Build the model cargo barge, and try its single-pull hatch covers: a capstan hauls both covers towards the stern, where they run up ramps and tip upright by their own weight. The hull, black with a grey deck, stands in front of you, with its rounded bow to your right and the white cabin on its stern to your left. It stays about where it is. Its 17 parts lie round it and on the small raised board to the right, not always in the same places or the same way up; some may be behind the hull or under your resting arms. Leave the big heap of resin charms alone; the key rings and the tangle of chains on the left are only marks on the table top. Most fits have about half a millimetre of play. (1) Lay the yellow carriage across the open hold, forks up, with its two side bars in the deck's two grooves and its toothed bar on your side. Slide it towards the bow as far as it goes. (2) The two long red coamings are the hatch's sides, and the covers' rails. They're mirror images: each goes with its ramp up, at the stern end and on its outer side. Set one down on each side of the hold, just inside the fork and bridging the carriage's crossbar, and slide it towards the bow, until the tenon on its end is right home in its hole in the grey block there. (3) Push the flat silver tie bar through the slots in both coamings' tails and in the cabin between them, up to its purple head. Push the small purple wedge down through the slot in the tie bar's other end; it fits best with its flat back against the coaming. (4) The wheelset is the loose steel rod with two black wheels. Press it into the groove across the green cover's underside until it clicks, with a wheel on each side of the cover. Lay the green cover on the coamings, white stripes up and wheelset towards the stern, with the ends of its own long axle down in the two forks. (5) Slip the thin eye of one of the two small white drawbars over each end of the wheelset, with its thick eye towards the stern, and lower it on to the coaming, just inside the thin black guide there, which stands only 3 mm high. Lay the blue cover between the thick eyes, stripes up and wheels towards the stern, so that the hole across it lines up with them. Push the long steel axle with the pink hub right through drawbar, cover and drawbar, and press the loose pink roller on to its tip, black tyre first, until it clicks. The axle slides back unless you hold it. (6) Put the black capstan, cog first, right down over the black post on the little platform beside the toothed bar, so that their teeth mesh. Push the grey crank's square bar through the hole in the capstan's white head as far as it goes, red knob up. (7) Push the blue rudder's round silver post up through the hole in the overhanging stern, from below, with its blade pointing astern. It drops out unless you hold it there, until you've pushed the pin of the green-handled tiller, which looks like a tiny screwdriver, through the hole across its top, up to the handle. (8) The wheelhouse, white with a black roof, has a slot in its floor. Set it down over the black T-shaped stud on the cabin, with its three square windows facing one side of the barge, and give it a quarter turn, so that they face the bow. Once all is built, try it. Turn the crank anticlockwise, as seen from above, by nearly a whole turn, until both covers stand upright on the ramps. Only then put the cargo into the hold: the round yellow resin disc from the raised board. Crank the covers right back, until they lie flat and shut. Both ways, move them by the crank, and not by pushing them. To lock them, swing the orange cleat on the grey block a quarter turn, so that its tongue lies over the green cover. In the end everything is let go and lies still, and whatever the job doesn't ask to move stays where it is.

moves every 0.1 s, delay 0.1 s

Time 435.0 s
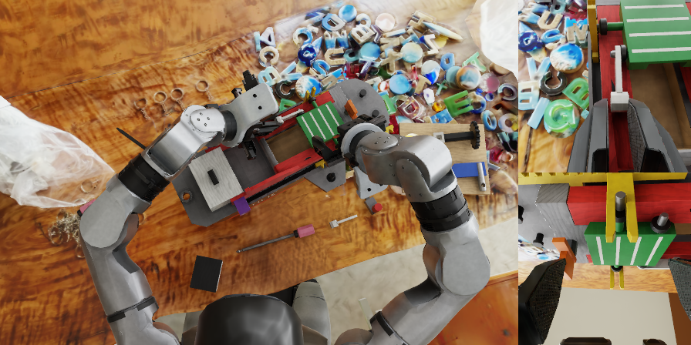C576 R535682313480585549409503458074e565645256 L512686318571564530539499408012e453656270

R491489496499502504468 L500500500500500500512
R493486492496508505481 L499499499500500500509
R496485490493513505500 L498494500
R494489492494509505500 L499494500
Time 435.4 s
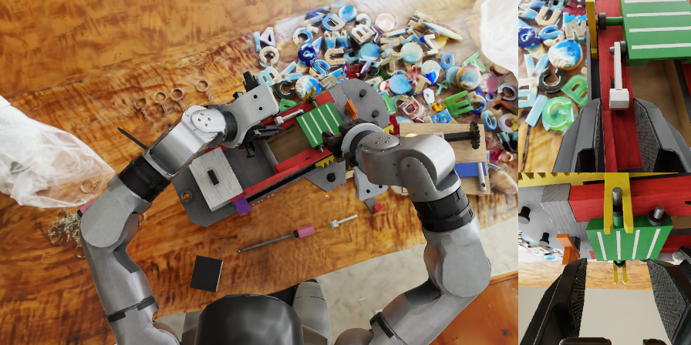C576 R536678311484586549405501468042e564643255 L512687318570565529539499408022e452656270

R496493490493510505500 L496491499
R497494488492513505500 L494487498
R495494489494511505500 L496487497
R493497490494509505500 L496485496
